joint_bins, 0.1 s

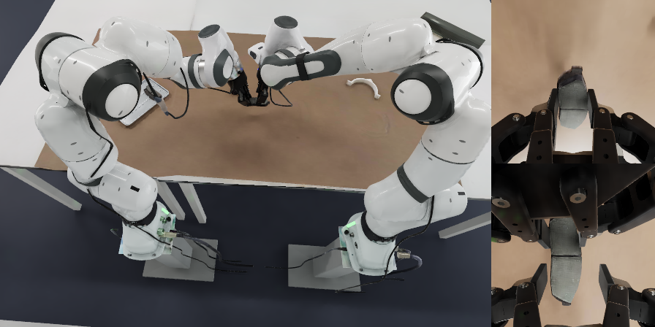R joints 6 17 35 -117 -3 139 -49, 458 19 94, 0 18 -98, 100 4 1, 56. L joints -23 4 -16 -134 -28 149 -107, 447 58 85, 4 -36 -93, 100 9 1, 34. Camera -285 29 969, 45 2 -89, 6 -100 1

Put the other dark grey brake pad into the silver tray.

128 128 128 128 128 128 128 164 128 128 128 128 128 128 128 0
